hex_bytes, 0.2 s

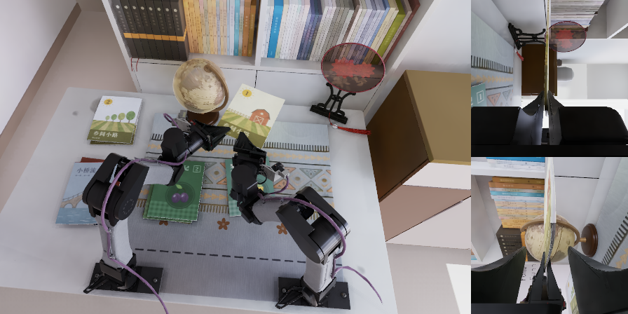R 42 782 512, 26 2 97, 5 100 -4, 58. L -16 784 558, 70 1 71, 2 -100 -1, 4. Camera 966, 2 87 50, 100 -2 0

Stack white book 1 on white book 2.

8077386D37F87E87FC503800800800800800800FFF
